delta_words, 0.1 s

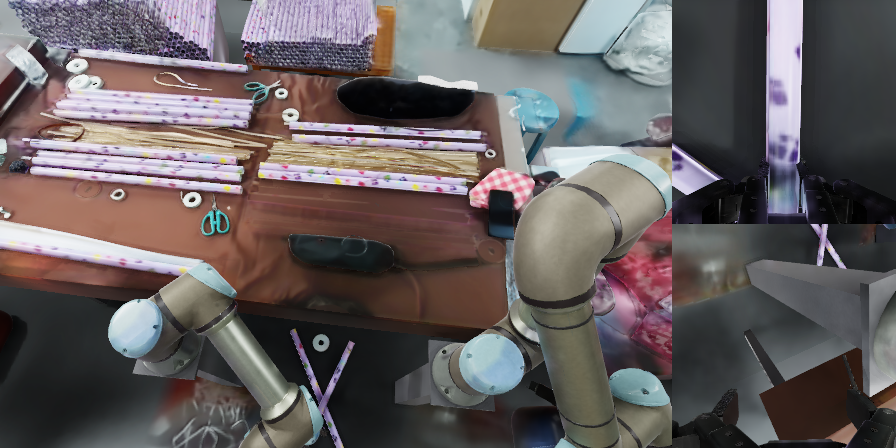R 544 972 62, -22 87 44, -88 -37 30, 88. L -51 1736 -20, 3 100 6, -89 0 45, 23. Camera 1781, 2 88 48, 100 -2 0

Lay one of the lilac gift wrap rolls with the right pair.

R right 0 L up 18 tipaway 0 close 13
